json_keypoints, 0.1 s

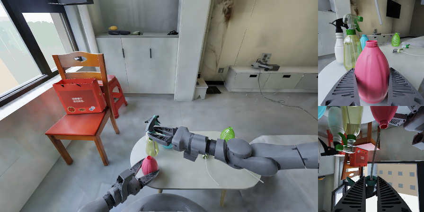R 449 57 293, 45 88 -16, -89 45 -1, 29. L 421 76 53, 74 -62 -26, -64 -77 0, 93. Base. Camera 40 23 735, 81 1 -58, 0 -100 -1
{"right": {"points": [394.8, -48.7, 312.6, 470.7, 45.5, 293.0, 426.6, 67.9, 292.7]}, "left": {"points": [332.2, 150.9, 84.8, 384.4, 33.0, 53.2, 457.4, 119.7, 53.7]}, "base": [0.0, 0.0, 0.000]}

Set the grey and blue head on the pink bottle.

{"right": {"points": [387.0, -44.8, 283.8, 446.4, 59.8, 287.3, 428.3, 68.2, 287.2]}, "left": {"points": [332.1, 150.9, 84.7, 397.1, 48.3, 53.3, 444.2, 104.1, 53.5]}}
